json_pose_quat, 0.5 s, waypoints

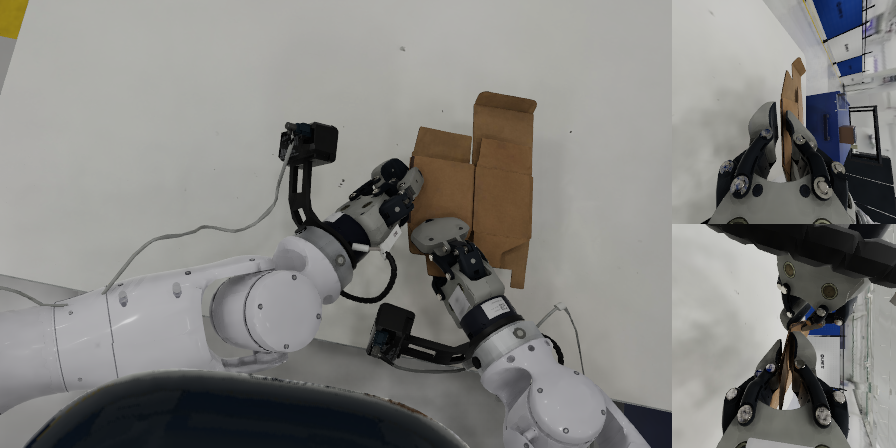R 413 -97 162, 79 55 -29, 38 -6 92, 9. L 470 -68 168, 74 -55 -38, -1 -58 81, 7. Camera 213 -16 1065, 21 3 -98, 13 -99 0
{"right": {"position": [0.413, -0.097, 0.162], "rotation": [0.202, 0.463, 0.655, 0.561], "gripper": 0.009}, "left": {"position": [0.470, -0.068, 0.168], "rotation": [0.419, 0.812, 0.179, 0.363], "gripper": 0.007}}

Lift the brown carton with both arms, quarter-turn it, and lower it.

{"right": {"position": [0.398, -0.103, 0.161], "rotation": [0.071, 0.296, 0.747, 0.591], "gripper": 0.000}, "left": {"position": [0.437, -0.052, 0.169], "rotation": [0.328, 0.747, 0.365, 0.449], "gripper": 0.000}}
